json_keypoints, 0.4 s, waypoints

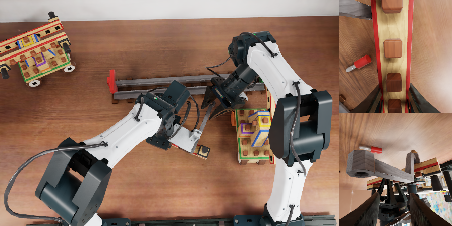R 322 -89 135, -40 57 -72, -87 -48 9, 38. L 263 36 75, 1 -11 -99, -91 42 -6, 31. Camera 31 29 898, 35 0 -94, -3 -100 -1
{"right": {"points": [369.6, -157.2, 220.9, 347.4, -74.5, 131.9, 296.6, -102.8, 137.4]}, "left": {"points": [261.5, 48.9, 194.2, 239.9, 46.4, 73.4, 286.3, 25.0, 76.4]}}

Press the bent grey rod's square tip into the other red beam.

{"right": {"points": [369.6, -157.2, 220.9, 347.8, -74.3, 131.8, 296.3, -103.0, 137.4]}, "left": {"points": [259.4, 52.9, 180.3, 245.0, 43.7, 61.1, 263.3, 35.5, 61.2]}}
